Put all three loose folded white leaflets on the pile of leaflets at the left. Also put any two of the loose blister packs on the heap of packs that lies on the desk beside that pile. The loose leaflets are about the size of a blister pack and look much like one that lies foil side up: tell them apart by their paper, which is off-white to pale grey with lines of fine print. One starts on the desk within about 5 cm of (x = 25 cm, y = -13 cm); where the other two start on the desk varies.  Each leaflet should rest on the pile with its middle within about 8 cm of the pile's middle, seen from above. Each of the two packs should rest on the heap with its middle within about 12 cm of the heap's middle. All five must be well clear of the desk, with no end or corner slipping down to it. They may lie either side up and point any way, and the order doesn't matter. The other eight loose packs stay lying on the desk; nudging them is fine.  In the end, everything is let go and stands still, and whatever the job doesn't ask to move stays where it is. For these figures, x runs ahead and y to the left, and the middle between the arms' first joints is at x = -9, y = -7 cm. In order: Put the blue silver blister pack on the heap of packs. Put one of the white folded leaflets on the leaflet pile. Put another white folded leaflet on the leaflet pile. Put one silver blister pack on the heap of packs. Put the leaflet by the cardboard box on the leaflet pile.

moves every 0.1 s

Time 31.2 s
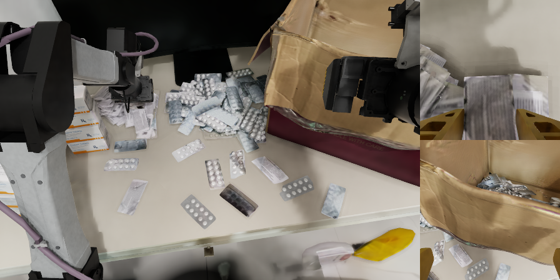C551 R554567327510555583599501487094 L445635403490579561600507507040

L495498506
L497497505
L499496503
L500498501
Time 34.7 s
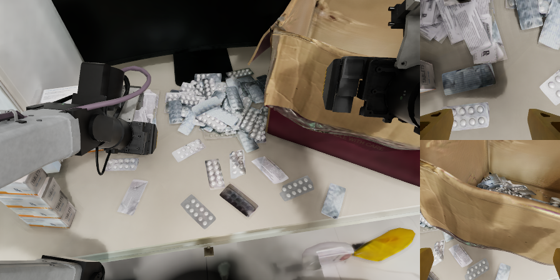C551 R554567327510555583599501487094 L454623354502581558599506488059

L501508465497508499500
L502515467497508499500
L501524463495508498500
L500529458494508498500
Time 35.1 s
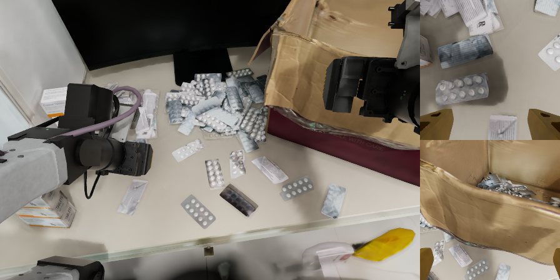C551 R554567327510555583599501487094 L452626342506583556598505482059

L502522467496507498500
L504521474497507499500
L503522477497506499500
L502523477496505499500
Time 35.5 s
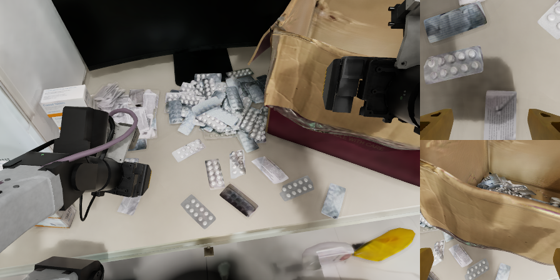C551 R554567327510555583599501487094 L451631336508584554597505478059

L503519481497505498500
L504515484498504498500
L504514486499504498500
L503514486499504498500
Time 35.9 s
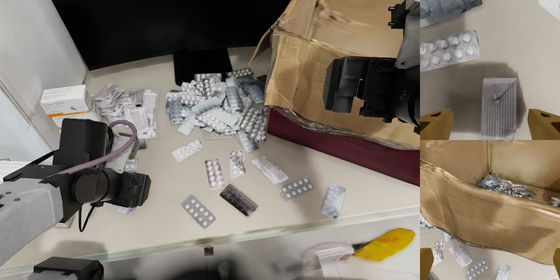C551 R554567327510555583599501487094 L451634332509585552597505476059

L503514486498504499500
L503513486498504499500
L504513487498503498500
L504511489498503498500
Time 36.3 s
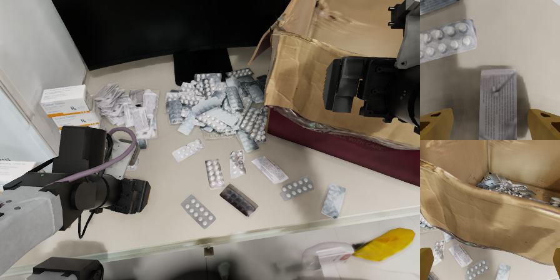C551 R554567327510555583599501487094 L451636330509585551597505475059

L504509491498503498500
L504507492499503498500
L504507492499502498500
L503507492499502498500
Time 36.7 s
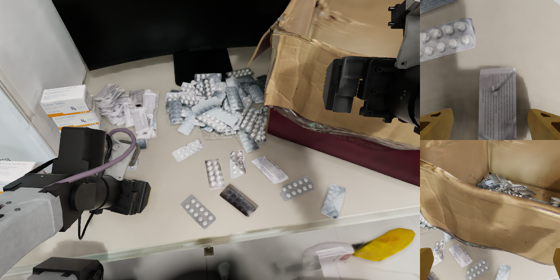C551 R554567327510555583599501487094 L451637330510585551597504474059

L503508492498502498500
L503506494
L503503497
L502502498
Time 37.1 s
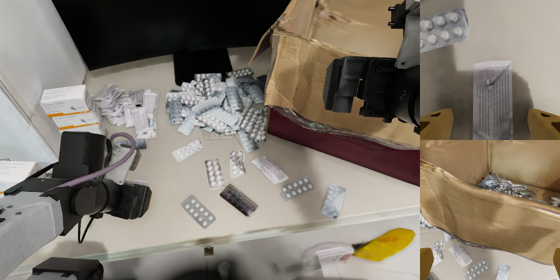C551 R554567327510555583599501487094 L452638328512586550596503473059

hold
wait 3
L500505499497500501500
L499510498493500501500
L499510499492500501500
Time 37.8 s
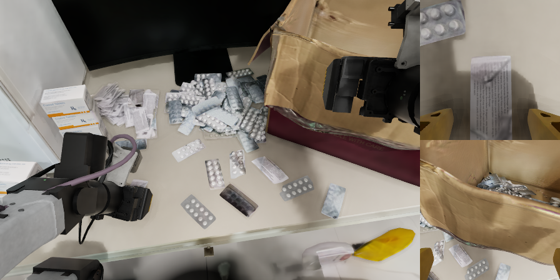C551 R554567327510555583599501487094 L452641327512588546596502473059

L499508500492500501500
L500502503496500501500
L499503501497500501500
L498505498497500501500
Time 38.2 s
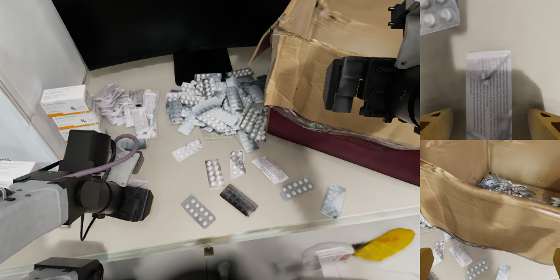C551 R554567327510555583599501487094 L452642327512590542596500472059

L498507497496500501500
L498507496496500502466
L498506495496500502466
L497506494495500502484
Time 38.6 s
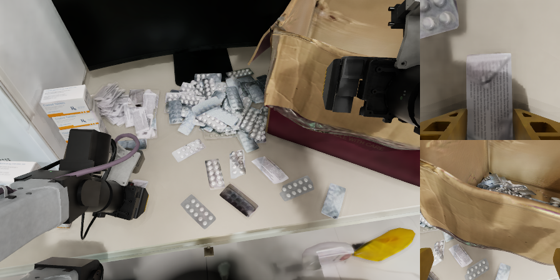C551 R554567327510555583599501487094 L452642327512590543596500472035

L497505495496499502491
L497505495496499502491
L497505495496499502491
L497494499504499501490
L497484502512499500490
L498481502516499500490
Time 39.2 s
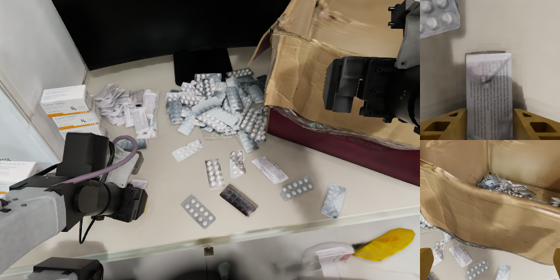C551 R554567327510555583599501487094 L452640327513587548596502472035

L499481504517499500490
L498486501515499500490
L498486501514499500490
L498491501509499500490
